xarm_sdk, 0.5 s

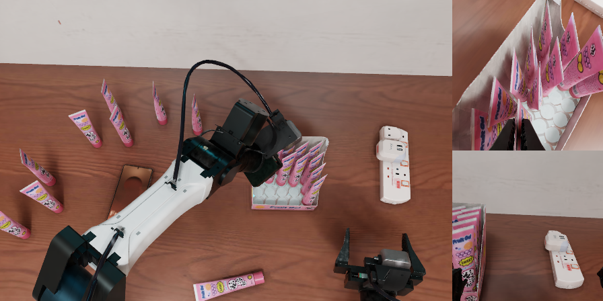R 242 -267 196, 99 -12 -6, -11 -98 15, 96. L 415 -84 173, 37 -55 -74, -84 -54 -2, 4. Camera 75 -4 878, 44 2 -90, 4 -100 0
right.set_servo_cartesian([242.1, -267.3, 195.9, 112.6, -80.6, 60.7])
right.set_gripper_position(850)
left.set_servo_cartesian([414.8, -84.0, 172.8, -178.6, -41.8, -57.9])
left.set_gripper_position(32)

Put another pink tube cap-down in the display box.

right.set_servo_cartesian([242.1, -267.2, 195.9, 112.4, -80.7, 61.0])
left.set_servo_cartesian([414.5, -89.1, 154.6, -179.7, -40.4, -57.7])
left.set_gripper_position(0)
